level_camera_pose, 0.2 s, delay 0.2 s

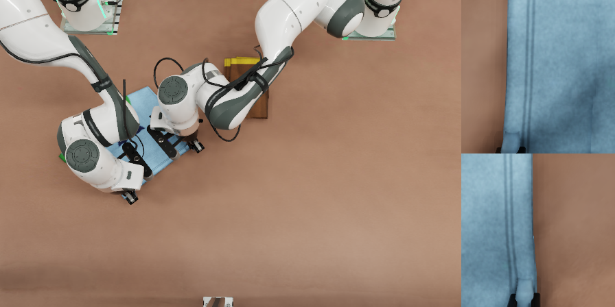R -313 1023 221, 0 100 0, 63 0 -77, 12. L -129 1022 374, -1 100 -1, -64 0 77, 12. Camera 1040, 0 95 32, 100 0 0
R422756305500600500563500423012 L468755344499600499436500577012

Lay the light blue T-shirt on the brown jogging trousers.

R422755305500600500563500422000 L468755344499600499436501577000
